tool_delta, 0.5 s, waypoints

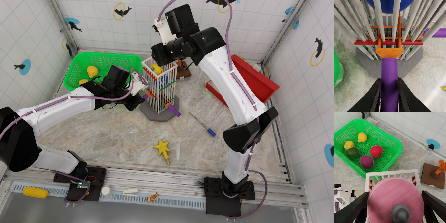R -11 471 532, -44 67 60, 81 1 58, 59. L -96 671 471, 50 75 42, 64 0 -77, 18. Camera 829, 2 85 52, 100 -2 0

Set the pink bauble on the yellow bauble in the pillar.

R497502521499506500498 L500500500500501500483
